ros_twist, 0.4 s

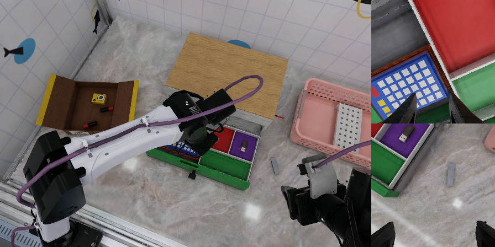R 306 -218 180, 44 29 -85, 55 -83 0, 66. L 361 43 100, 17 -9 -98, -43 -90 1, 27. Camera 144 0 753, 36 14 -92, 35 -94 0

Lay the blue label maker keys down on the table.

right_twist: {linear: {x: 0.000, y: 0.000, z: 0.000}, angular: {x: 0.00, y: 0.00, z: 0.00}}
right_gripper: {position: 0.065}
left_twist: {linear: {x: 0.005, y: 0.023, z: -0.007}, angular: {x: -0.05, y: -0.04, z: -0.68}}
left_gripper: {position: 0.045}
